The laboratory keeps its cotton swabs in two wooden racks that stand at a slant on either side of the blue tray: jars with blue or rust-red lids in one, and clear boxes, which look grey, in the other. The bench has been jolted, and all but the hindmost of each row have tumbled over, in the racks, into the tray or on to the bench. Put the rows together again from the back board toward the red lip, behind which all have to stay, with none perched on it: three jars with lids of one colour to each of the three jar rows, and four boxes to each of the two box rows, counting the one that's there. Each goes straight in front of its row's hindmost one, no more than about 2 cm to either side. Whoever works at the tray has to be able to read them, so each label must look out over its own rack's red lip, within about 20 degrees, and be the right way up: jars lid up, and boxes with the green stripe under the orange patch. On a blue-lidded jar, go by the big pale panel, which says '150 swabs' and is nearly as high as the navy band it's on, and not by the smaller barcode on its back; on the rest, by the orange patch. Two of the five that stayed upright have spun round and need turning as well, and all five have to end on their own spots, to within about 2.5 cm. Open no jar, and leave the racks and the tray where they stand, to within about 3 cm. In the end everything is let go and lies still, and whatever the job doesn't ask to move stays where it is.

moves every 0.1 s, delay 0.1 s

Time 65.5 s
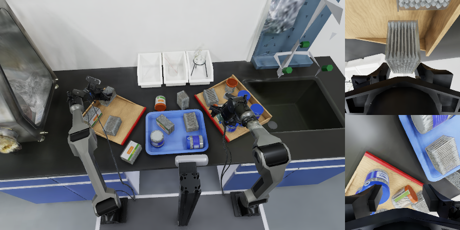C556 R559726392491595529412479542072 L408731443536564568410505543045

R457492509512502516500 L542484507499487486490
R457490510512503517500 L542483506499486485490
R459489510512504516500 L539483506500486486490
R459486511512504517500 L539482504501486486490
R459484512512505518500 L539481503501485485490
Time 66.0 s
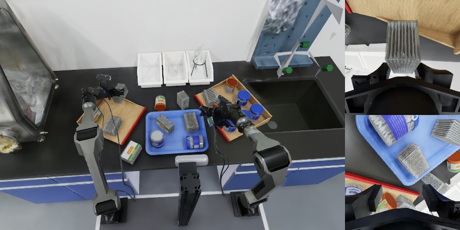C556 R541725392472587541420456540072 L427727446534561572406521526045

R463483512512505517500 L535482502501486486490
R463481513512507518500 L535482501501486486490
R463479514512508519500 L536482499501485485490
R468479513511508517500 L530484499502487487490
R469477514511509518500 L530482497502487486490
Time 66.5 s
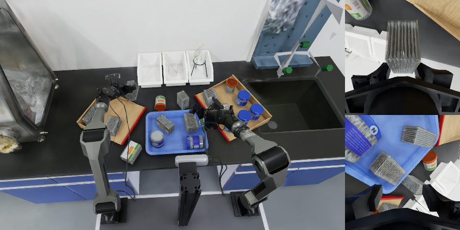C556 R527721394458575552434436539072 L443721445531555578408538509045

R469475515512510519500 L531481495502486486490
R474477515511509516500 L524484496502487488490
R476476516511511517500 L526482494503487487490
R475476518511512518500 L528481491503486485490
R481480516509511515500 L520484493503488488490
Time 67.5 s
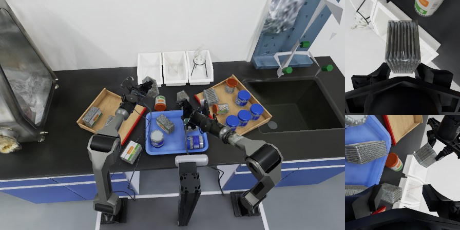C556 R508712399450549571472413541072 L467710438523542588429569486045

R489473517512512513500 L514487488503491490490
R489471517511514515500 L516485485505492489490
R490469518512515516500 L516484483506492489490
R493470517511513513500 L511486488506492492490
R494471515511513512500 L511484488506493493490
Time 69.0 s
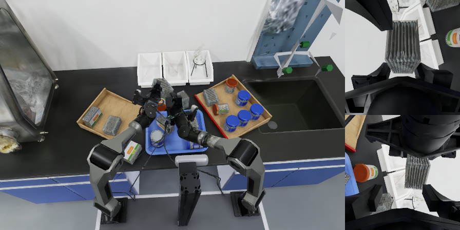C556 R497705408469523592523408531072 L482698422512527596471593477045

R497474504510510508500 L498497504504499505490
R498474504510509507500 L499497504504500506490
R500476503509506504500 L499497504505500507490
R501476502508503502500 L499497504505500508490
R502476502508502501500 L500498504504501507490
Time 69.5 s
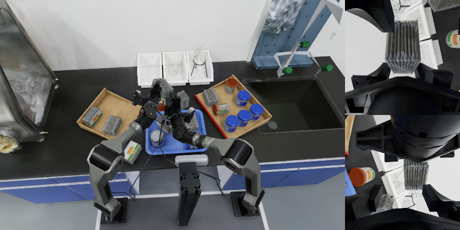C556 R496704408475520595531409527072 L481697422511526596472594478045

R502476502508502500500 L501500503503501505490
R501476502508502500500 L502502502501501504490
R501479501507501500500 L501502502
R500485500505500499500
R499491500503499499500
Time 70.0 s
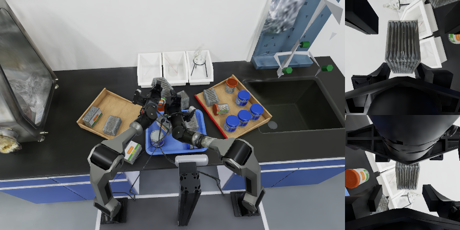C556 R496700409477515596532408522072 L482697422511525596467592480045

R499494499
R500496499
R500498500
hold
hold
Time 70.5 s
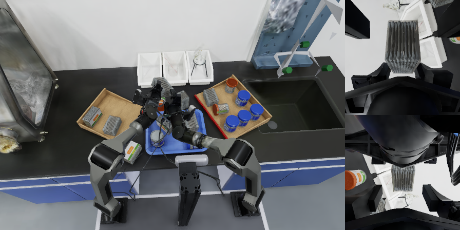C556 R496698409477513596532408520072 L482697423511524596467592480045

hold
R499500509500500499500
R499500518501501499500
R498503525
R497509527
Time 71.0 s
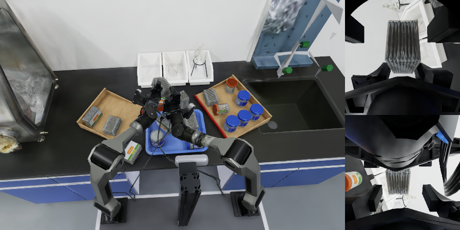C556 R496696412477511597533407518072 L482697423511524596467592480045

R496511520
R496509517
R496508516
R497507515
R499507513
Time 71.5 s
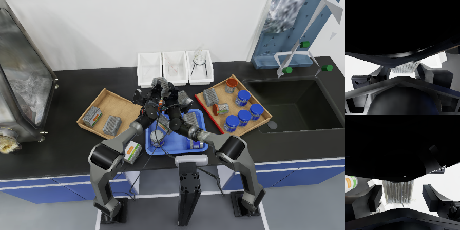C556 R494698420478511597532407517072 L482697423511524596467592480045

R499506512
R499505511
R499505509
R500505508
R500505508
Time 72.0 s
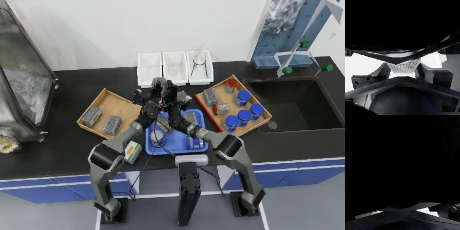C556 R493698424478510597531406517072 L482697423511524596467592480045

R500505507
R500505505
R501505503
R501504503
R501504503
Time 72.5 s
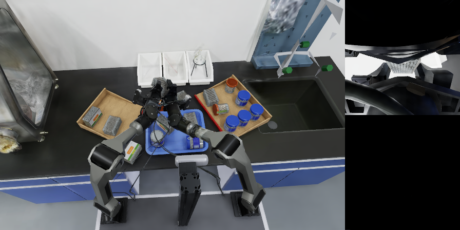C556 R492699425478510597531406517072 L482697423511524596467592480045

R501504503
R501503502498500501460
R501502501499500501460
R500501500500500500471
R500499500500500500483
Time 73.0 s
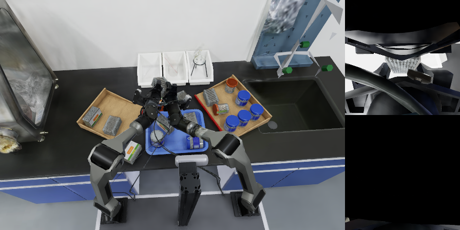C556 R492700426477512597531407519046 L482697423511524596467592480045

R501499500500500500483
R501499500500500500483
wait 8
L499500500500500500525
L500501500500500500525
L500500500500500500517
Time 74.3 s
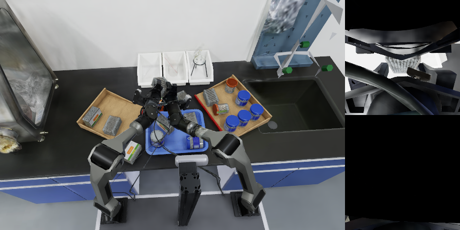C556 R493700426477513597531407520046 L482697423510524596467592480067

hold
R499499499
R499499499
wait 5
L498499491
L497497482
L493492472502500502500
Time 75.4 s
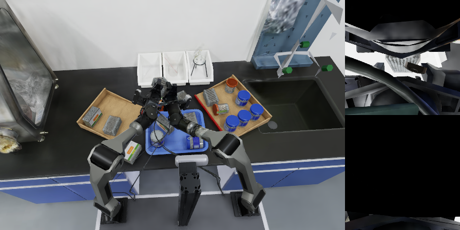C556 R492700426477513597531407520046 L481697421510524596467592480068

L491487466504500505500
L487483479508500510500
L486482493512501516500
R495502503498496501490 L487483506514501520500
R491505506496491501490 L488484511515501521500
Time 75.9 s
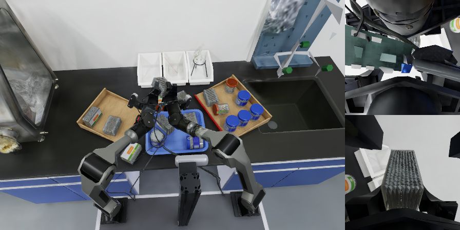C556 R492700426477513597531407520046 L479690413510516598457590489068

R486509509493486501490 L487484514515501521500
R484510512491483501490 L488486515515501521500
R483512511489481500490 L491489514514501521500
R483515509488479500490 L492489514515502520500
R486516504486479500490 L494487512515502520500
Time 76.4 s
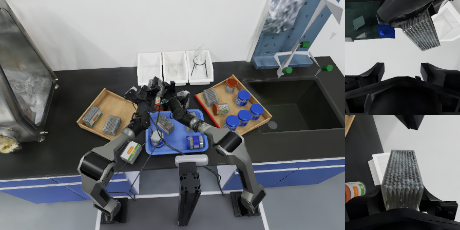C556 R487704428459523588526410535046 L475682417513501599432573508068

R489517501485479500490 L496486511516503520500
R493515498485480499490 L498487509516503519500
R496514496485480500490 L499486509516504519500
R500513492485480500490 L500487507516505518500
R502512489484481501490 L501488506516505517500
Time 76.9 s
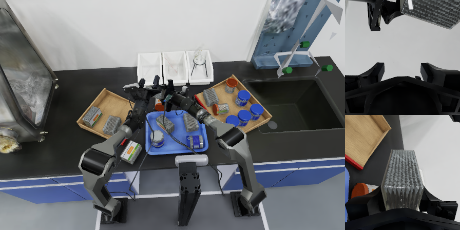C556 R484713428436542565505419558046 L475678421525489596414543527068

R506511485482481501490 L503490504515506517500
R508510482482481500490 L504491503515507516500
R512509479481482500490 L505494502514508516500
R514508477480483500490 L505496501513508515500
R515505477481485501490 L505500499512509515500
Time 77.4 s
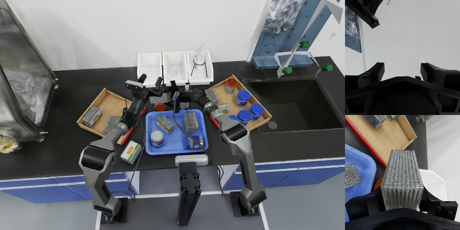C556 R489718423428557541484430570046 L479678421540484590410513542068

R514503478482487502490 L505502498511509514500
R506499483486492505490 L505506497510510514500
R498495487490496507490 L504508497509510514500
R493493490492498508490 L503512496508511513500
R491492491493499508490 L502514496507511513500
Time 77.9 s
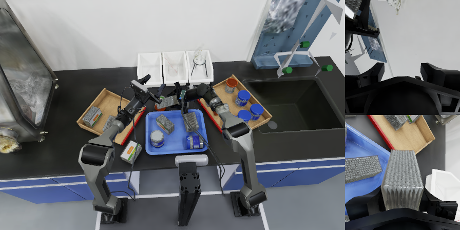C556 R496722419429566525471440575046 L483683419561490579422477558068

R491492491493499509490 L500518495505511513500
R491492492493499509490 L498520495504511512500
R491491493494499508490 L496523494502511512500
R493493496495500507490 L494525494501510512500
R495494498497501505490 L491528493500510512500
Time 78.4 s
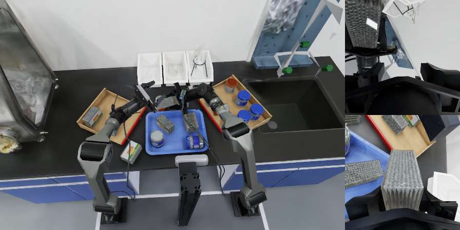C556 R495720417426564521473443577046 L485694413577506563447452570068

R497496499498501504490 L489528493499509511500
R498498499 L490518498497505504500
L490514500496503502500
L490512502496501501500
L489512503496500501500
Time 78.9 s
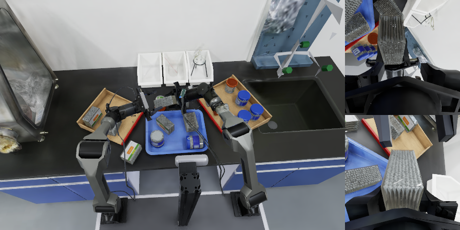C556 R494719417424562521475443579046 L483705408583523550470442576068

L490510504496499499500
L491507505496498497500
L491505507496497496500
L492503508496496495500
L492502508496496495500
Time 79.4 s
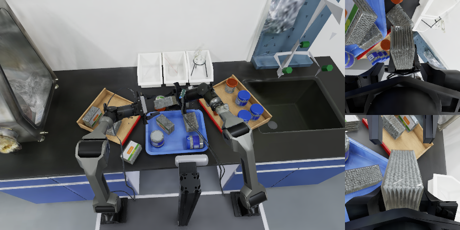C556 R494720417424562520475444579046 L481710405584531544481440578068

L493502508496496495500
L493502509496495495500
L494501510496495494500
L495498511496494493500
L496496511496493492500
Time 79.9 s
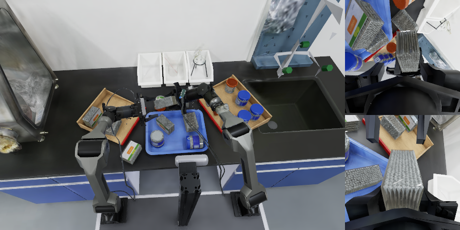C556 R494720417424562520475444579046 L480713403584536541487440579068

L496495512496492491500
L496494512496492491500
L496494512496492491500
L497494512496492491500
L497494511496493491500
L498495510497494492500
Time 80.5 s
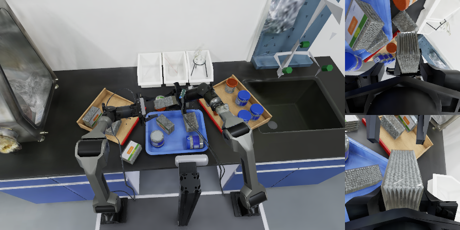C556 R494720417424562521475444579046 L480713404584535542485441579068

L498496507498495494500
L499496504499497496500
L500498502
hold
hold
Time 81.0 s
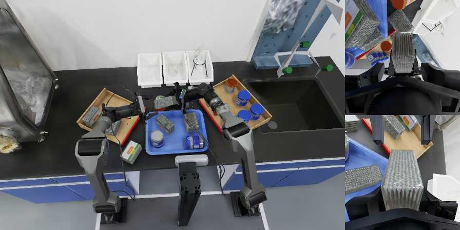C556 R494720417424562521475444579046 L479712406584530545477444580068

hold
hold
L507503504
L514505508
L512503508
L516501507
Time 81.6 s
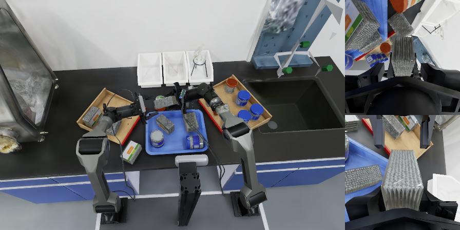C556 R494720417424562521475444579046 L480715408583531546476445580068

L517499507
L517498506
L515497505
L513497505
L512496504
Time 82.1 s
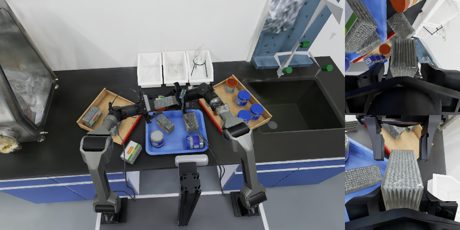C556 R494720417424562521475444579046 L484716410583531546476446581068

L511495503
L511495503503502499500
L511495503503502499500
L510494502503502500500
L508493500503502500500
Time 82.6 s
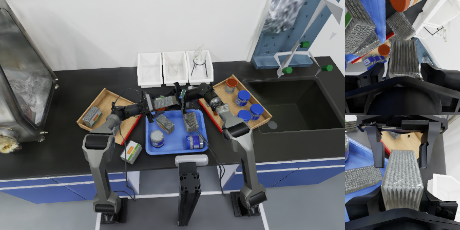C556 R494720417424562521475444579046 L487718412583531546475446581068

L506492500503502500500
L506492500503502500500
L506492500503502500500
L506492499503502500500
L505494499502501500460
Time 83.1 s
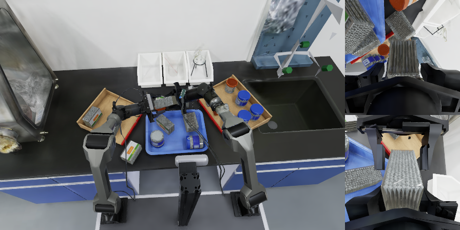C556 R494720417424562521475444579046 L488717413584530546476446580068

L503496499502501500460
L501496499502501500475
L501497499501501500484
L501497499501501500484
L501497499501500500484
L501498499
L501498499
L501498499
L501498499
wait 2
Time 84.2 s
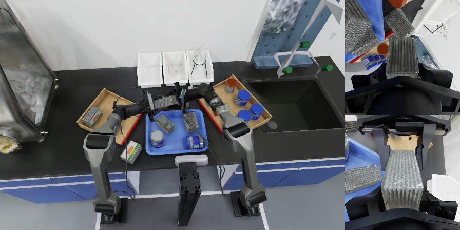C556 R494719417424562521475443578046 L489716413584530546476445580045

hold
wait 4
R500501500500500500527
R500501500500500500527
R500502500500500499518
L496502501
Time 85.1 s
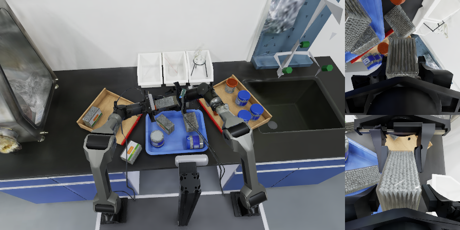C556 R494719417424561521476443579071 L490716412584530545477444579045

L496502502
L496501502
L497501502
L497501502
L498501501
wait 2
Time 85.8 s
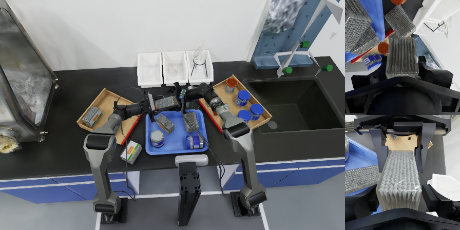C556 R494719417424562521475444579071 L490716412584530545477444580045

R507494498
R515489496
R528485495502499498500
R539482494504498496500
R532486495504498496500
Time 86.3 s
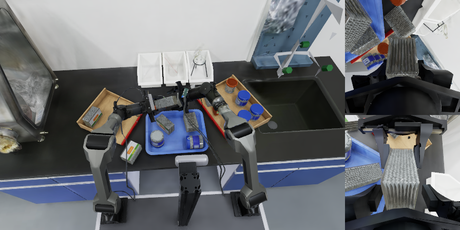C556 R500715416425562522475442578071 L489716412584530545477444580045

R531499501507497492514
R531511505511496487514
R534520510514495483507 L495495509503496500490
R536523515516495481500 L490490518505492500490
R535521516516495482500 L483485529508487501490
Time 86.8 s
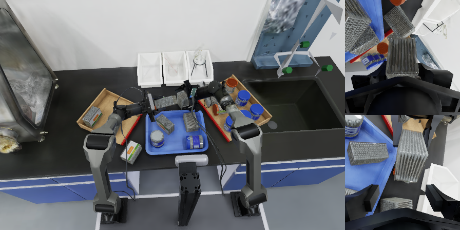C556 R510718418433569528463436568083 L489715413583529547475444579045

R534519516515495482500 L477481535510484501490
R527513512512496486500 L480482530509487502490
R525511511511496487500 L478481529509486502490
R526512511511495486500 L475481530509485502490
R526511511511496486500 L475481528509486503490
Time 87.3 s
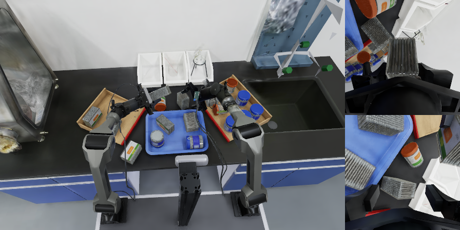C556 R521725424444575536445434551083 L480710425571524566460437567045

R528511511511495485500 L471480529508484503490
R529511512511495484500 L469481529507484503490
R527509511510495485500 L471482526507485503490
R528509511511495485500 L468483525506484503490
R529510511511494484500 L465484524505483504490
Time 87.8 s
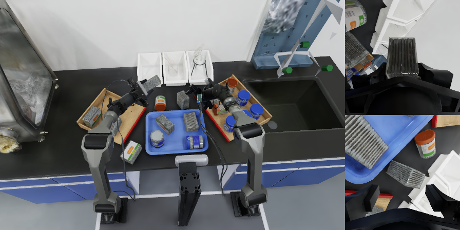C556 R529729427454578542430439537083 L467705436554520582447433552045

R527509511510494485500 L467486522504485504490
R528507512510494484500 L465487520503485505490
R529508512511493483500 L463487519503484505490
R528508511510494484500 L466488516502486505490
R528508511510493483500 L464489515501485505490
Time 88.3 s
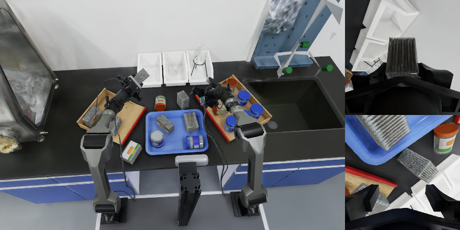C556 R537733431463580548417449522083 L451704444532521592437432537045

R529507511510493483500 L462490513500485505490
R527507510509493484500 L467491511500487505490
R528507511509493483500 L465493509499487505490
R528506512510492482500 L464494508497487505490
R526506511509492483500 L468494506497489505490
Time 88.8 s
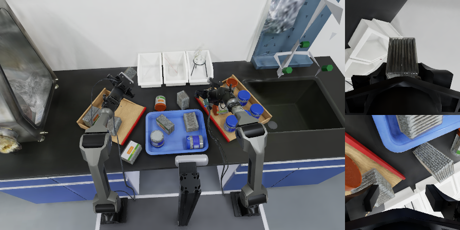C556 R543735433471580552409461509083 L437706447512527596430434527045

R527507511509492483500 L467496504496489505490
R528507511509491481500 L466499503494489505490
R525506510508492483500 L472497502495492505490
R526506510508492482500 L471500499493492504490
R527505511509491481500 L470503498491492503490
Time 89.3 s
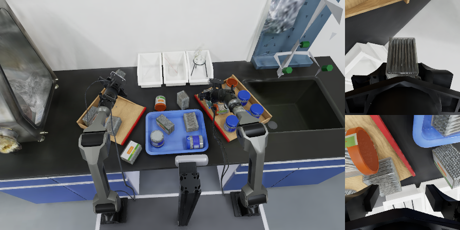C556 R551737436479580557403478494083 L422712447493539592424439521045

R523504510508493485500 L477499498493495503490
R522504510507492485500 L477503496490496502490
R521503509507492485500 L476506494488496500490
R517502508506494488500 L477508491486497499490
R513501507505497491500 L478511489485498497490
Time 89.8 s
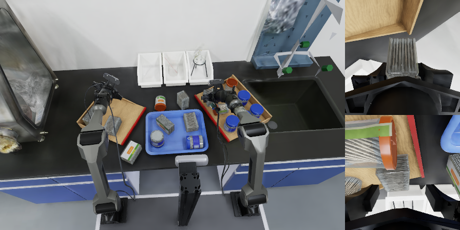C556 R557738438485578560402495481083 L411723443487560579414453522045

R510501506504499494500 L485509489486501494490
R509501505503499495500 L490507490486504492490
R508501505503500496500 L495502492488508491490
R508500505503500497500 L498499493490510489490
R507500504503500498500 L496497495493511488490
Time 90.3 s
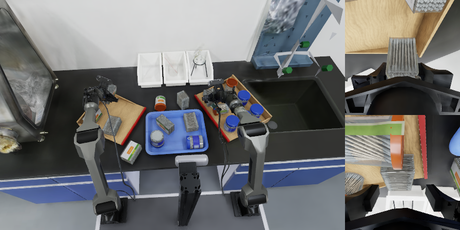C556 R558739439486578561402499480083 L409730438501576565407477529045

R505500502 L494497496495512488490
R503500501 L491498497497510492490
L490498497499508496490
L491497497500506499490
L493496497500506500490
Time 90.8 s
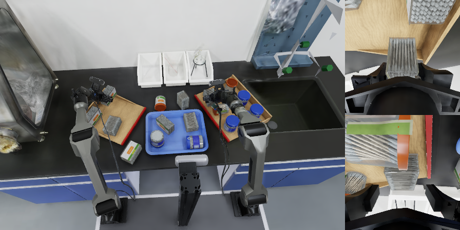C556 R559739439487577563402500480083 L405733438521577560407497537045

L494495497500505500490
L495495497500505500490
L495495497500505500490
L496494496500505501490
L499492496500505502490
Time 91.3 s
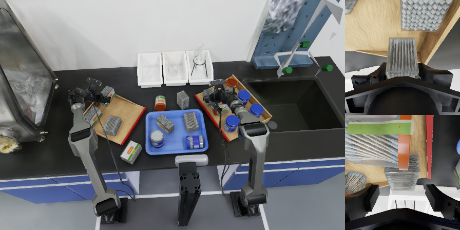C556 R559739439488577563402500480083 L403735438526576559408502538045

L501490496500504503490
L502490496500504503490
L503490496500504503490
L502490495500504504490
L501491496500504503490
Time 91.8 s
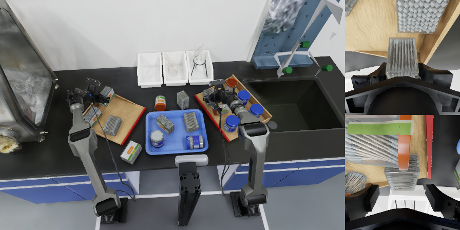C556 R559739439488577563402501480083 L402735438528576559408503539045

L500492497501503503490
L500493498
L500496499
hold
L499503499
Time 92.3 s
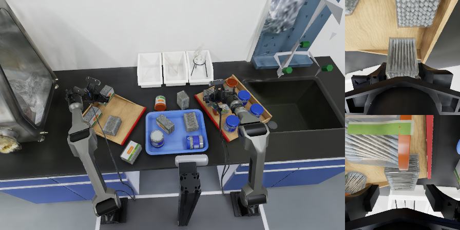C556 R559739439488577563402501480083 L403732437528576559409500542045

L499504500
L499502500
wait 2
R499505506 L498510500
R498511511 L497519500
R497516516 L495524501501499499490
